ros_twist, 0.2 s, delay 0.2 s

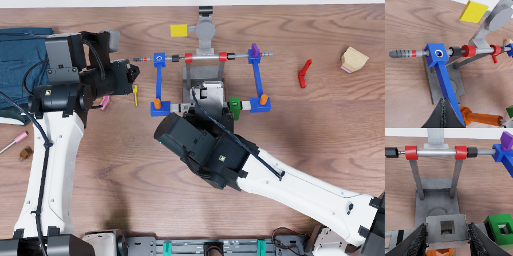R 310 13 230, 84 -11 -53, -6 -99 10, 35. L 385 180 255, 59 -52 -62, -21 -84 50, 0. Camera 22 55 891, 33 0 -94, -1 -100 0

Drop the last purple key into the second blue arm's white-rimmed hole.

right_twist: {linear: {x: 0.000, y: 0.000, z: 0.000}, angular: {x: 0.01, y: 0.00, z: -0.01}}
right_gripper: {position: 0.000}
left_twist: {linear: {x: 0.073, y: 0.057, z: -0.207}, angular: {x: 0.38, y: 0.22, z: 0.03}}
left_gripper: {position: 0.000}
